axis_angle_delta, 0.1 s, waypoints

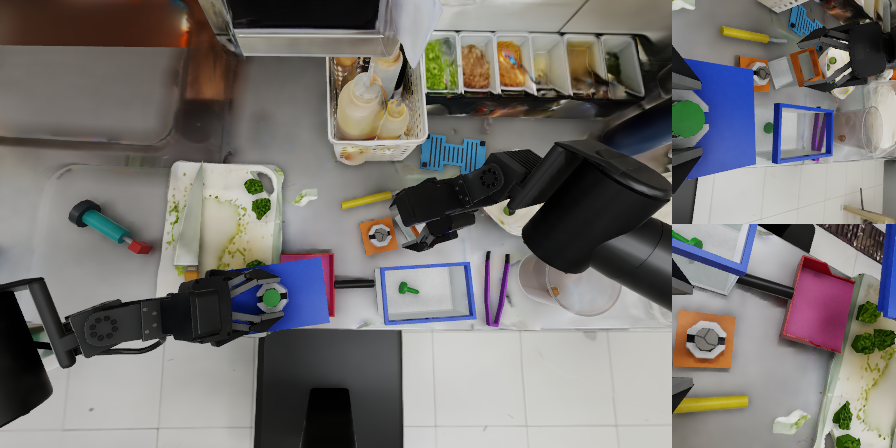R 372 -132 132, -18 46 -87, 95 30 -4, 61. L 251 85 204, 9 -75 -66, -99 -14 2, 44. Camera 293 -6 707, 14 -1 -99, 0 -100 1

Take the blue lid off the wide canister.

right position: -0.1 0.8 0.0; rotation: -0.87 -0.48 -0.09 2.8; gripper: 5.5
left position: 0.4 1.9 0.5; rotation: -0.33 -0.50 -0.80 2.0; gripper: 3.1
